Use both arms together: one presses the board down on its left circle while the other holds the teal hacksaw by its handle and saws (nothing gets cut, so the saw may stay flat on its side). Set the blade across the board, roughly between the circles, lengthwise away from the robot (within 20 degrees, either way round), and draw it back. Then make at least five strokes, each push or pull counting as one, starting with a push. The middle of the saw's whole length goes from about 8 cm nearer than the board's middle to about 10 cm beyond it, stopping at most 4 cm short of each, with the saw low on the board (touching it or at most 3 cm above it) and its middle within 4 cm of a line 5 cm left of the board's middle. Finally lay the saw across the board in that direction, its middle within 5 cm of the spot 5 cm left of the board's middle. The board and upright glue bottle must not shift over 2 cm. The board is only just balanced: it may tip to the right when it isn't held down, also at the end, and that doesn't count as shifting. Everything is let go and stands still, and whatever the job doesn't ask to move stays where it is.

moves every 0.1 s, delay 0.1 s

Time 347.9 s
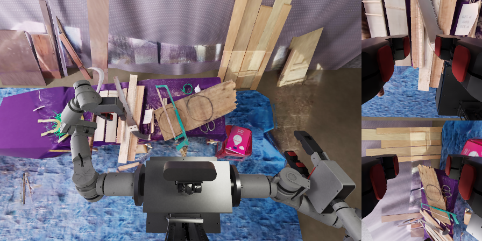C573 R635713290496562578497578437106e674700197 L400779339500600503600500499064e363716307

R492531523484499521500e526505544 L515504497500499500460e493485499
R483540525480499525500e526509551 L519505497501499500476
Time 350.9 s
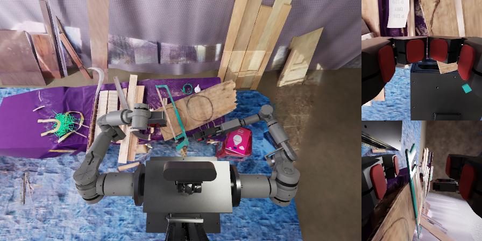C573 R528797313407524473478403492106e651754281 L457800334501600510600499500001e402730317

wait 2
R490507495 L500503500
R480515490 L500505500
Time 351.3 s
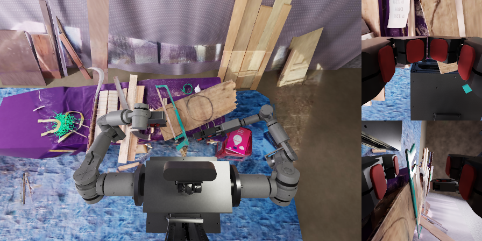C573 R526797313406523473478403492106e650755281 L457801334501600510600499500001e402730317

R469516486 L501510501
R463515484 L501514501
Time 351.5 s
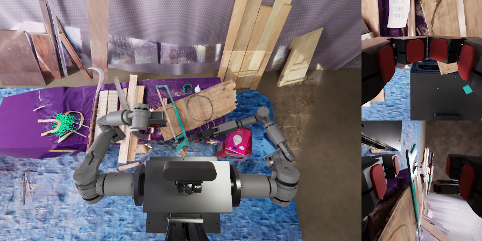C573 R520802310407524473478403491106e648757280 L457803334501600510600499500001e402731317

R469510488 L501515501e504517493
R477505492 L501516501e506519492
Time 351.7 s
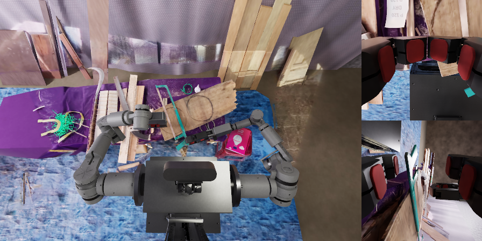C573 R514803307407523473478403492106e646759279 L457805334501600510600499500001e402733316

R487501495500500501460 L501515500
R495500498500500501460 L501512500
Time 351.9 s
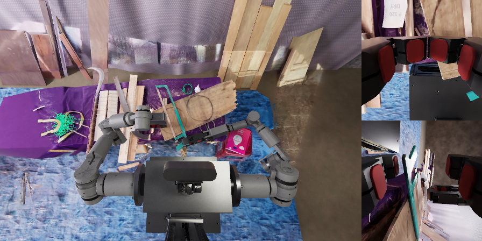C573 R510804306407523473478403492061e644760279 L458809334501600510600499500001e402737314

R496501499500500500460 L501508500
R494500498500500500460 L500506500e506511494
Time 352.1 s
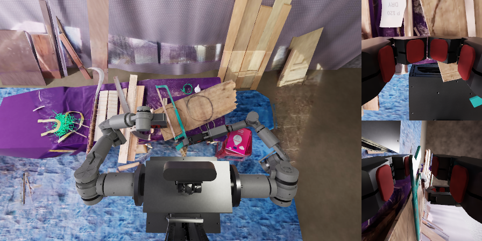C573 R509805305407523472478403492017e644761279 L458811334501600510600499500001e403739313

R493499497500500500494 L500503500e509512494
R492500497501500500490
